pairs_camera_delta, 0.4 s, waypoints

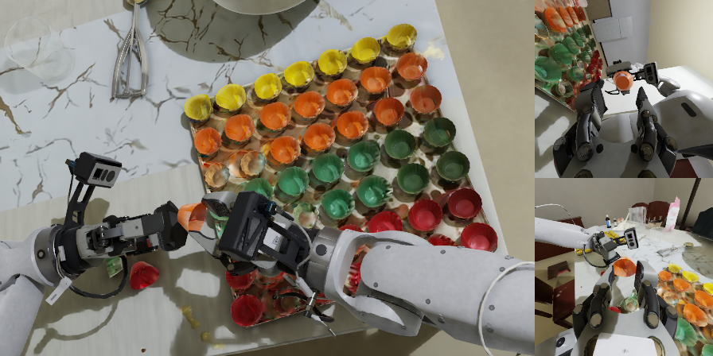R -80 51 805, -92 -27 30, 35 -89 29, 36. L -124 56 820, 92 -27 -28, -32 -12 -94, 50. Camera 874, -27 -30 -92

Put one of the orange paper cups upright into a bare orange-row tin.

R: position x=+26 y=-11 z=+6 rotation rx=-7.0 ry=+18.6 rz=-2.9 grip=-1 | L: position x=-49 y=+6 z=+18 rotation rx=+19.6 ry=-15.6 rz=-1.6 grip=-1
